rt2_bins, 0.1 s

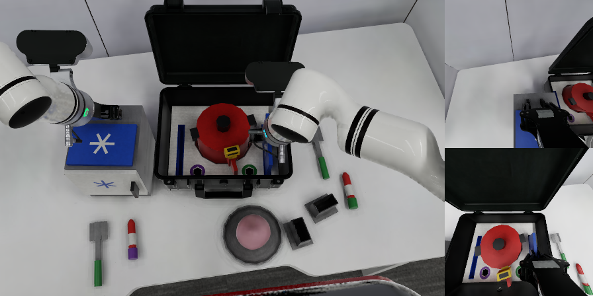R 454 -111 94, 34 -3 -94, -11 -99 0, 8. L 498 211 180, 42 -4 -91, -10 -99 0, 36. Camera 107 26 827, 42 -5 -91, -11 -99 0

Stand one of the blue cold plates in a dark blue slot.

0 128 128 129 128 128 128 255 128 128 128 128 128 128 106
